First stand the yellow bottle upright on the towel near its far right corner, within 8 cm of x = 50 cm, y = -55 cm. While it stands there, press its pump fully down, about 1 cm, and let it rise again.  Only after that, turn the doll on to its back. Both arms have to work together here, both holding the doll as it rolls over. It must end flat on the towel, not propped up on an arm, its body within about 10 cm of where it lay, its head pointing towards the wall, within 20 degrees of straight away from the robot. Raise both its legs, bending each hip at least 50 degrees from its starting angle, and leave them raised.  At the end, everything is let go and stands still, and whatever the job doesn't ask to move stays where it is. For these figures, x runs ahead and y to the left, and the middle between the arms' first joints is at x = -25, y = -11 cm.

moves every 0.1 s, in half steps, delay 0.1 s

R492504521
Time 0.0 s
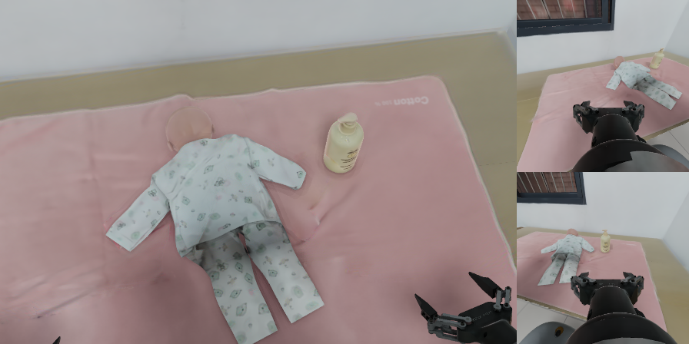C560 R579704315470557577593500536102e589667170 L411705296510559580599504484102e425655149

R484506545
R476508564e551534557
R473508570e556532566
R471512570
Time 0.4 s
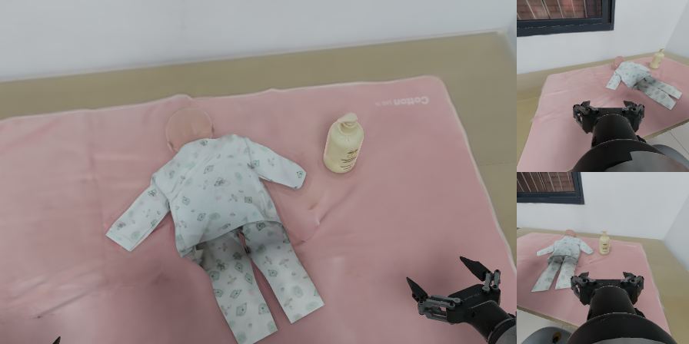C560 R577706324471557577594500535102e594672177 L411705296510559580599504484102e425655149

R479506548
R479506548500500500500
R478510560e572496565
R471510568
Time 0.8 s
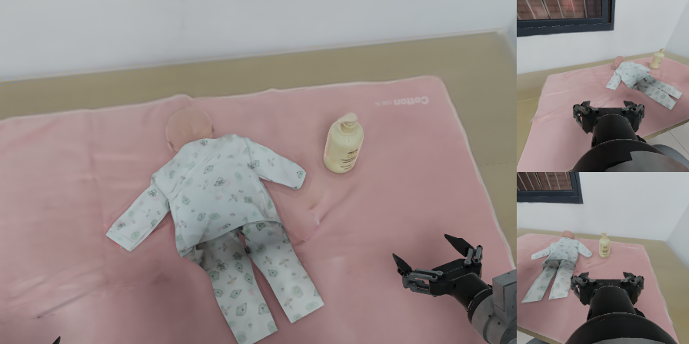C560 R573707336471557577594501535102e602677189 L411705296510559580599504484102e425655149

R482510544
R480510546e548494561
R478512560500502498500e553494577
R475512570
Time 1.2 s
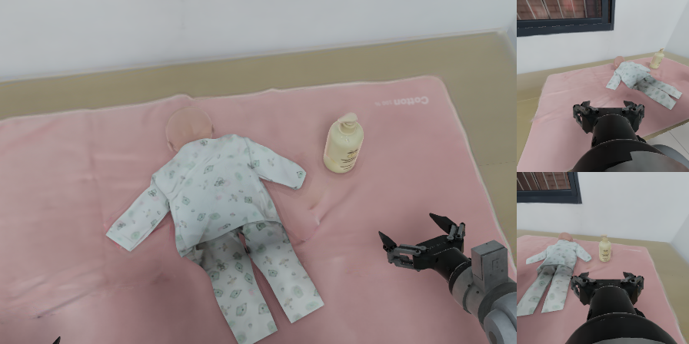C560 R568709347471557577594501535102e614676202 L411705296510559580599504484102e425655149

R480508544
R481508548e528496565
R478512560e529496579
R477512570
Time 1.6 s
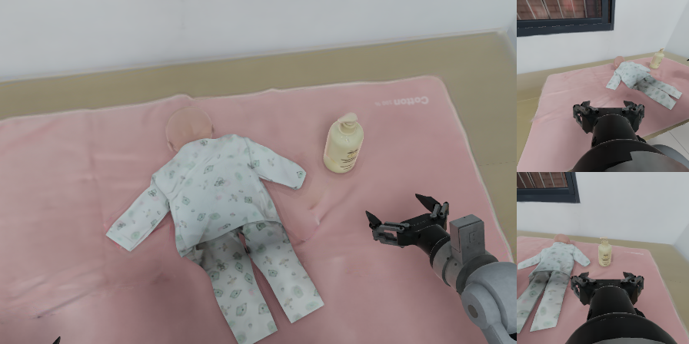C560 R564711358472557577594500534102e619677216 L411705296510559580599504484102e425655149

R484508547
R484506547e510498561
R481510552e514492568
R485508553
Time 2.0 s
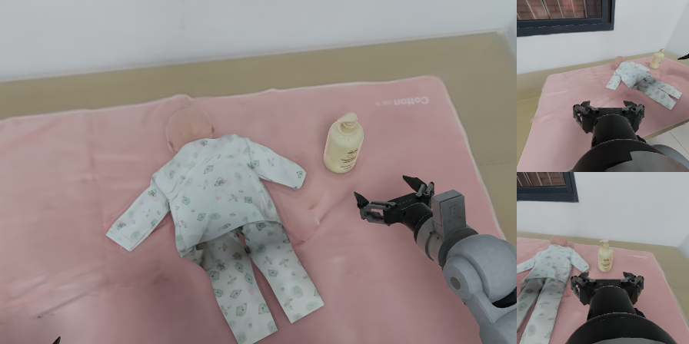C560 R560712368472557577594500534102e620678229 L411705296510559580599504484102e425655149

R486508543
R489506535e508490547
R489506527e518480542
R498504522498502498500
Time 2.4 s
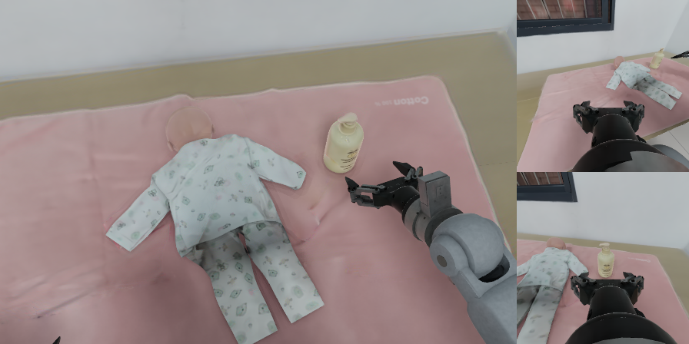C560 R557714376472557577594500534102e621678239 L411705296510559580599504484102e425655149

R496504518
R493502515e517478528
R495504512e525466529
R501504512
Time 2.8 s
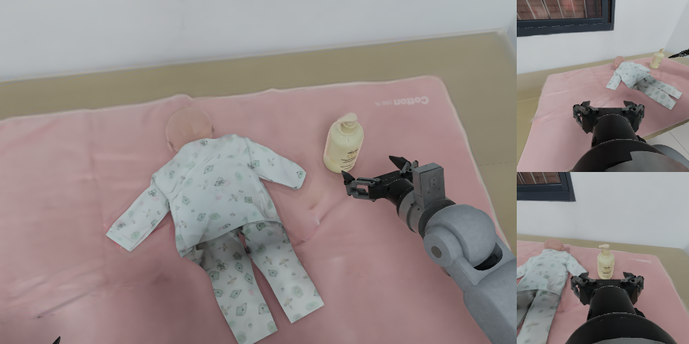C560 R556714380472557577594501533102e623675244 L411705296510559580599504484102e425655149

R497504512
R497502512e514478523
R495502508e522468524
R504500504
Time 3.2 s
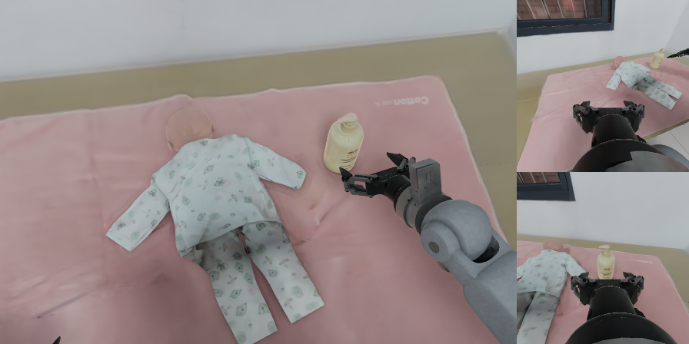C560 R555715382472557577594501533102e625672248 L411705296510559580599504484102e425655149

hold
hold
hold
R499508510
R494514520
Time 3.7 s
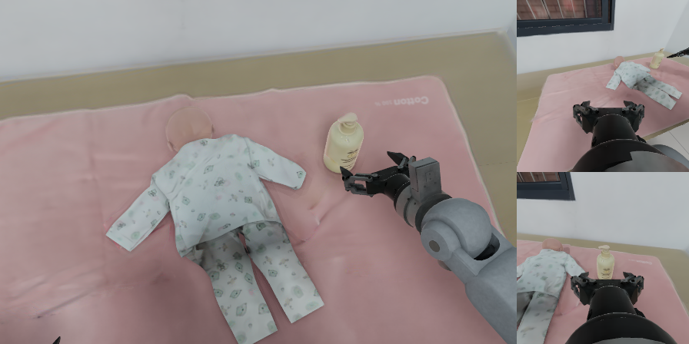C560 R556715382473558577594500534102e627670250 L411705296510559580599504484102e425655149

R484528537e488502539
R479536548e481504550
R483542555
R479544556
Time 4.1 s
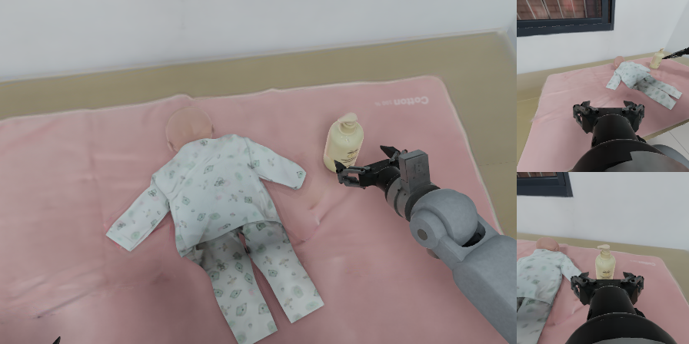C560 R553720390473558577594500534102e624671257 L411705296510559580599504484102e425655149

R478544558
R481540552e469508549
R489526533e485496535
R494518524
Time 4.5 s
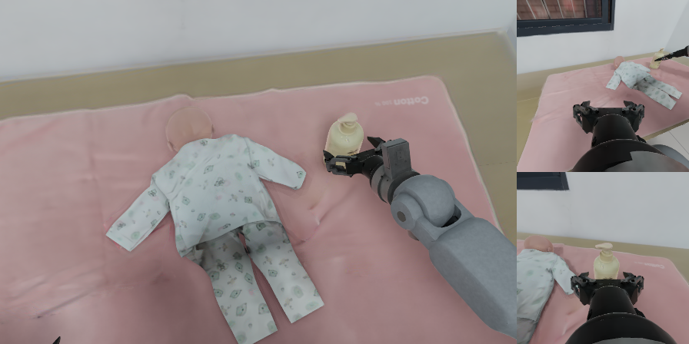C560 R550728400473558577594500534102e617674265 L411705296510559580599504484102e425655149

R490516521
R491510515500500500460
R495504506500500500460
R498500502500498500460
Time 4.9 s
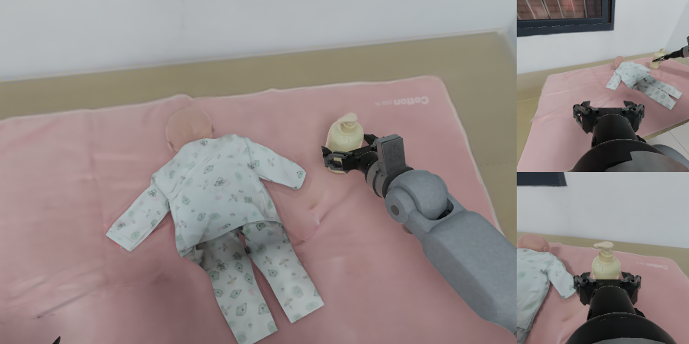C560 R549730403473558577594500533084e615675269 L411705296510559580599504484102e425655149

R498500500500500500460
R498500500500500500460
R498500500500500500460
R496500498500500500460
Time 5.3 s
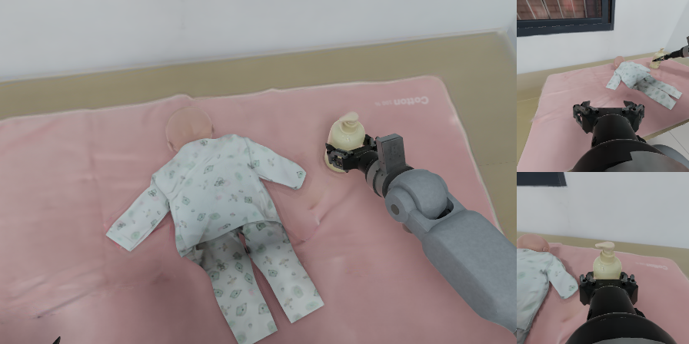C560 R549730404473558577594500533071e615674269 L411705296510559580599504484102e425655149

R496486498
R496470500
R498456502e519476508
R503446508e523470510
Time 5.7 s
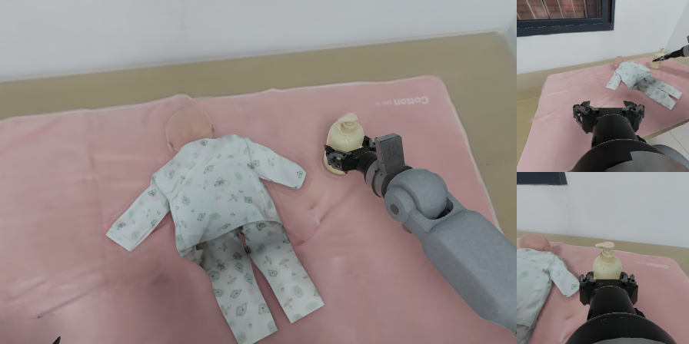C560 R548729402473559576594500534071e616674269 L411705296510559580599504484102e425655149

R501460508
R497478506
R498488504
R499488506
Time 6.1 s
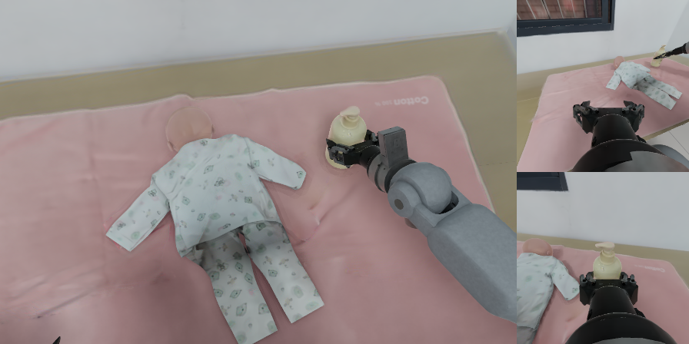C560 R548725403473559576594500534071e618671270 L411705296510559580599504484102e425655149

R499488506
R499488506
R500490504
R502492502
R502494502
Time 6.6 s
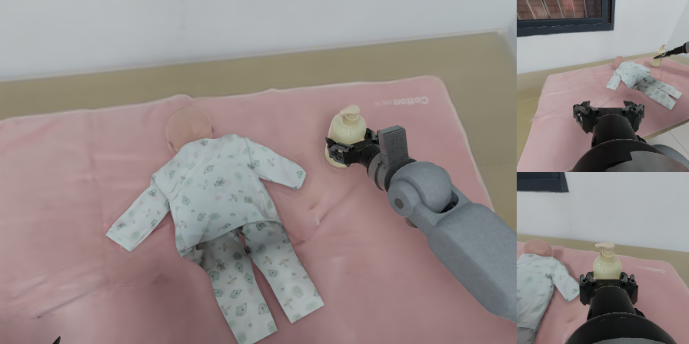C560 R548724403473558577594500534071e618671270 L411705296510559580599504484102e425655149

hold
hold
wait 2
R515500509
R532500519
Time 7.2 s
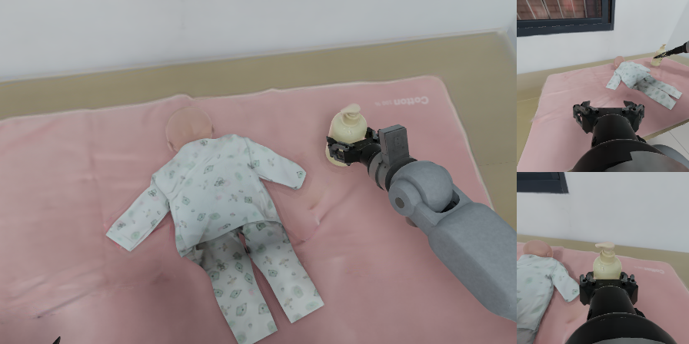C560 R548723404472558577594500534071e618670270 L411705296510559580599504484102e425655149

R559502532500504498490
R571504539500508498490
R573502539500508498490
R571502539500506500490e511476515
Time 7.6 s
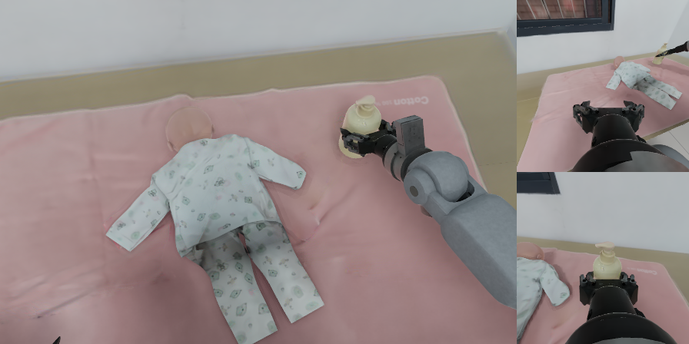C560 R558723409474558578595500532071e619668272 L411705296510559580599504484102e425655149

R573502539500506500490e510474517
R577506539500506498490
R548506523
R550506523498504498490
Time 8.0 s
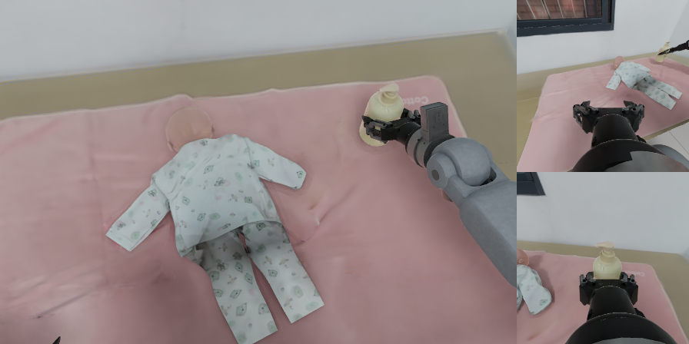C560 R570722417477557579596500528071e620664275 L411705296510559580599504484102e425655149

R555506529498504500490
R571506539500506498490
R544506524
R534510519
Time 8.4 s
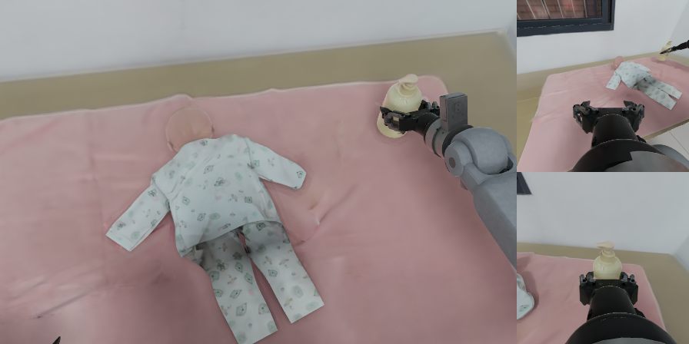C560 R580722422479557579596499526071e620663277 L411705296510559580599504484102e425655149

R532512519
R540512520498504500490
R535510515
R523508512
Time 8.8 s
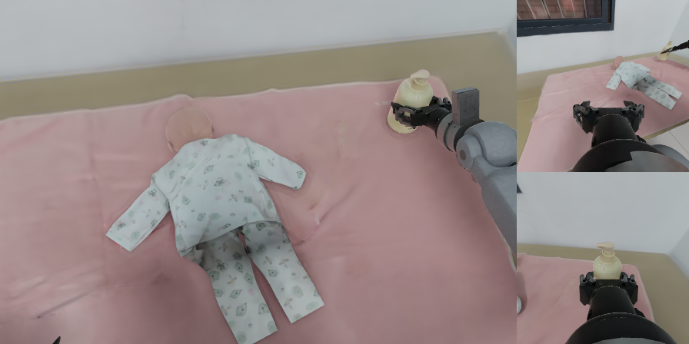C560 R587724426480557579597499525071e619662280 L411705296510559580599504484102e425655149

R517508510
R513508507
R509508507
R512508505
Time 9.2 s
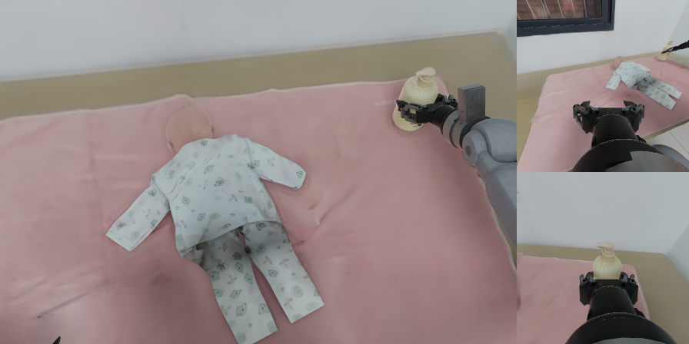C560 R590724428480558579597500525071e618661281 L411705296510559580599504484102e425655149

R512508505
R512508505
R510506505
R506506505
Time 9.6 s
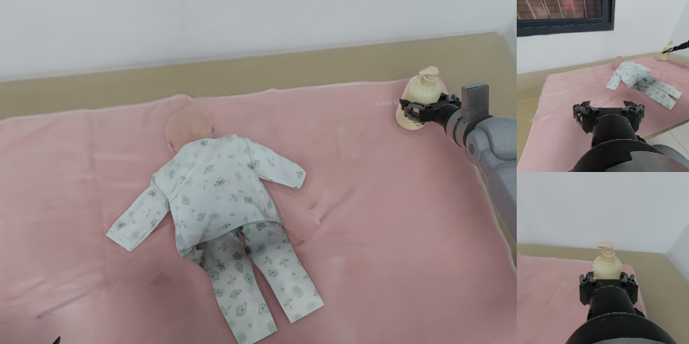C560 R593725429480558579597500525071e617661282 L411705296510559580599504484102e425655149

R502506502
R500504500e504492504
Re504492502
R506502499
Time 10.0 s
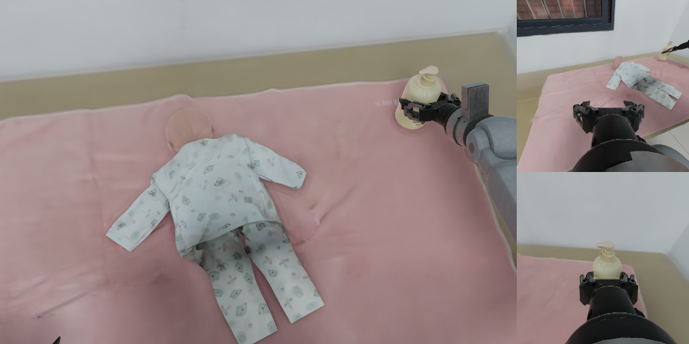C560 R592725430479557579597500525071e617660283 L411705296510559580599504484102e425655149

R506504499
R502504498
R500504498
hold
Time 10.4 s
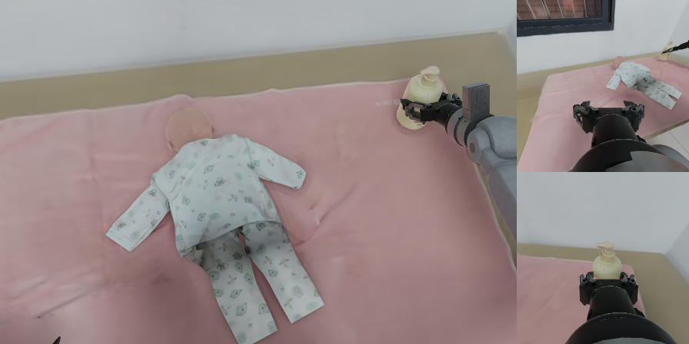C560 R593726430480558579597500525071e617660283 L411705296510559580599504484102e425655149

hold
hold
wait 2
R500502500
R500508500
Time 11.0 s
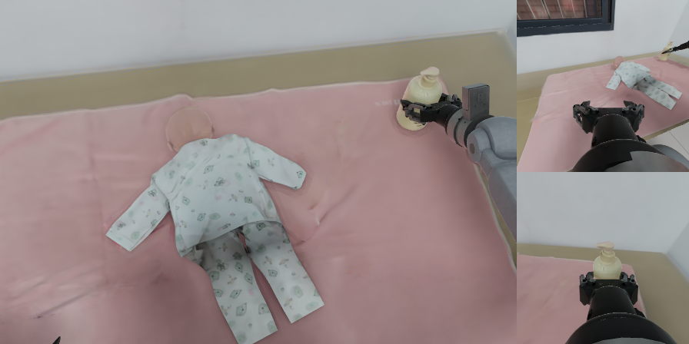C560 R593726429480558579597500525071e617660283 L411705296510559580599504484102e425655149

R500518500
R498528500
R494528497
R496524498
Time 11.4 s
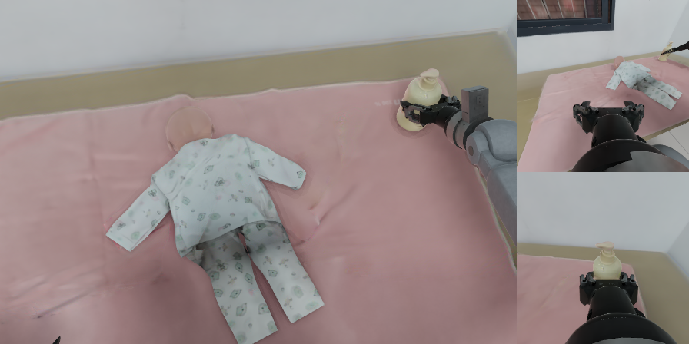C560 R593728430480557579597499525071e617661284 L411705296510559580599504484102e425655149

R498514498500500500517
R496508498500500500517
R496506498498500500516
R496510496498500500506
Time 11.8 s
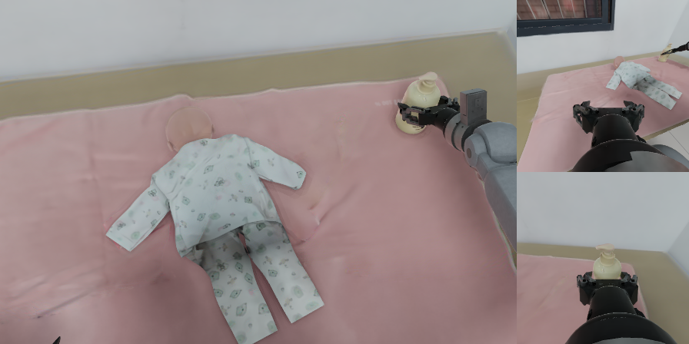C560 R593729430480557580597499524084e616661284 L411705296510559580599504484102e425655149

R496510496
R497512494
R496510496
R496506498
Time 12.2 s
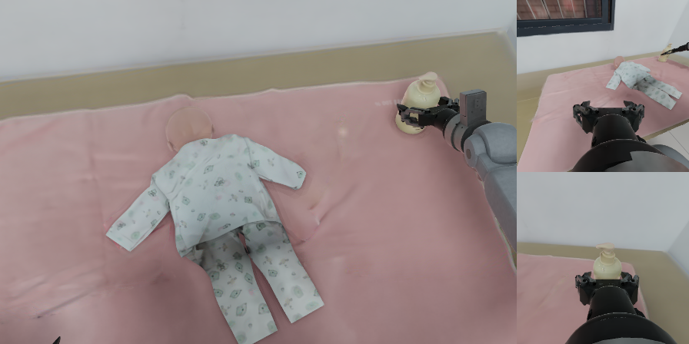C560 R593730430480557580597499524087e616661284 L411705296510559580599504484102e425655149

R499478494
R503452492
R507416493
R505400490
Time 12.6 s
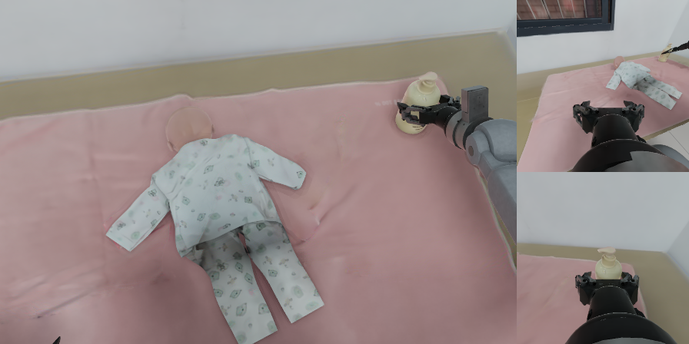C560 R593725428480558579597500524087e619659282 L411705296510559580599504484102e425655149

R503388490496498498500
R501388492490498497500
R502398498488500497460
R502416500486500495460
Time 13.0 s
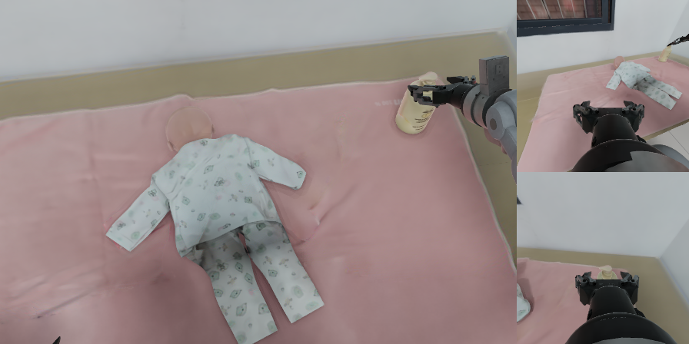C560 R594706426481563575597500525083e624652281 L411705296510559580599504484102e425655149

R502454502492500497460
R506480505500500498460
R506508499498500498460e510474503
R506510501500500500464e510468505
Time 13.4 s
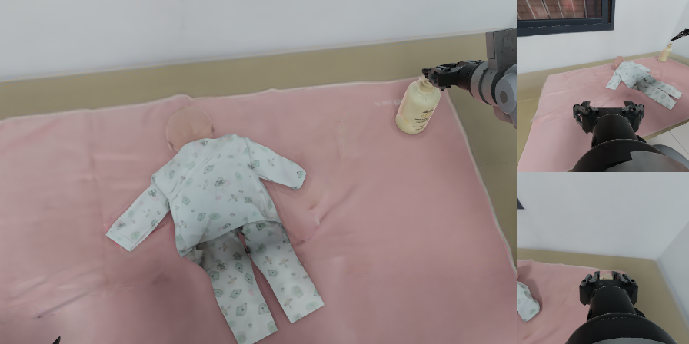C560 R593698426481567572597500525028e625646283 L411705296510559580599504484102e425655149

R512508503500500498480
R512510501500502498495
R506514503
R502522500e502488504
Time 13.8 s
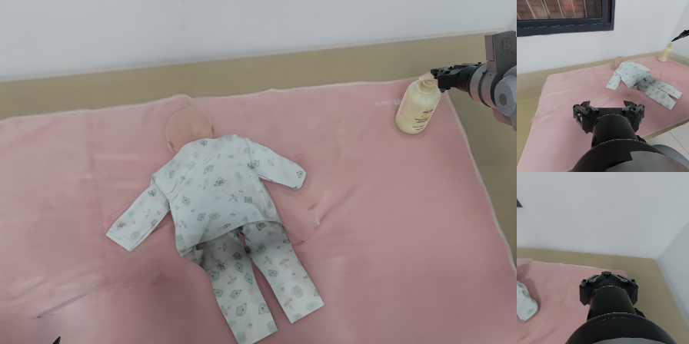C560 R594700426482567572597499525000e626643284 L411705296510559580599504484102e425655149

R500530496e504486504
R511528495
R512520497
R513526491
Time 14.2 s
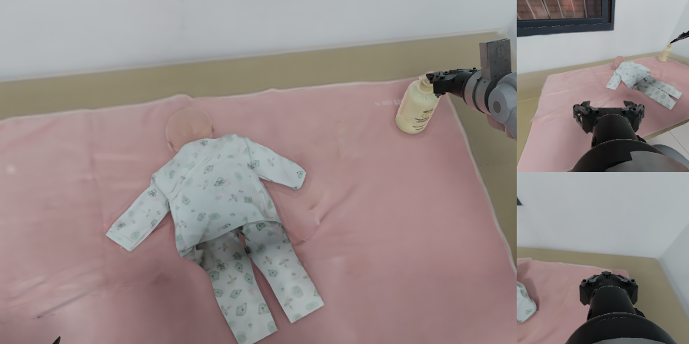C560 R593703427481566573597500525000e627642284 L411705296510559580599504484102e425655149

R511530489
R511534487e504488500
R511532487e506484501
R513528487494500495500
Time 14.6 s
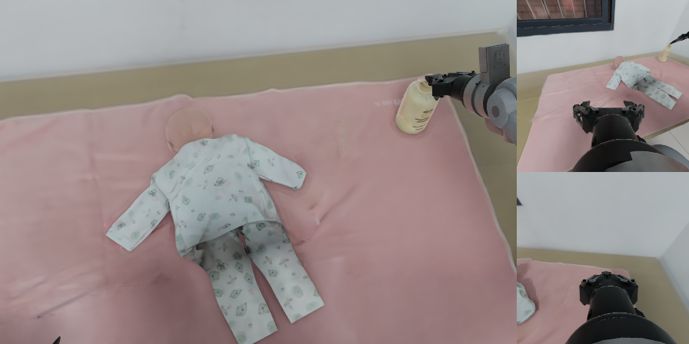C560 R592705426481565573597500525000e627641284 L411705296510559580599504484102e425655149

R513526487
R515530487
R515532485
R513532485
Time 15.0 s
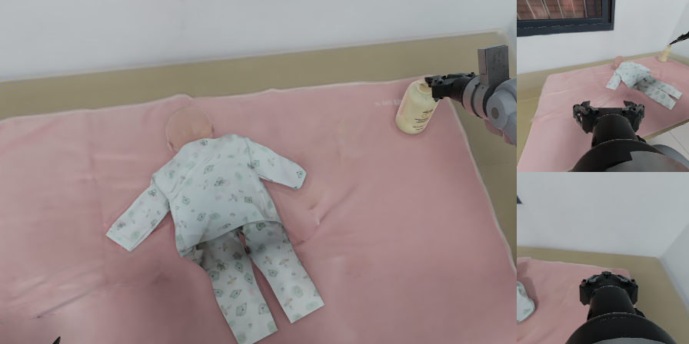C560 R592706426480565573597500526000e627640285 L411705296510559580599504484102e425655149

R513532485494502497500e504494498
R513532485494502497500e504492498
R516532483494500495500
R516530483494500495500
